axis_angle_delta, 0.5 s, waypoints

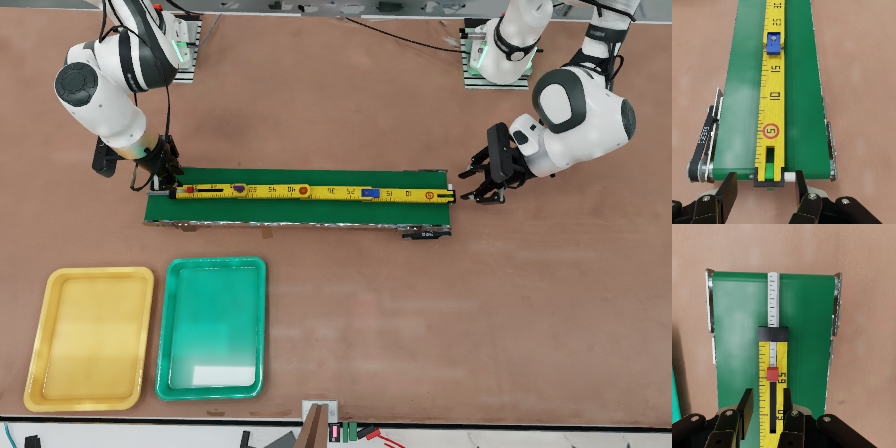R 465 -351 164, -1 7 -100, -100 -1 0, 29. L 470 335 151, 0 -55 -84, -100 0 0, 52. Camera 865 19 1036, -32 1 -95, -1 100 1

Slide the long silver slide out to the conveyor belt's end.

done
